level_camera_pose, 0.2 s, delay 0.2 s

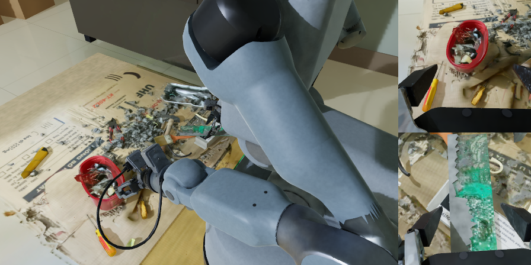R 36 855 936, -47 88 0, 0 0 100, 87. L -206 683 543, -61 61 51, 64 0 77, 101. Camera 892, 0 68 73, 100 0 0
R509714484453588500500500600087 L448671386439561551564500577101

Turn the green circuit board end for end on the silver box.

R509714484453588500500500600021
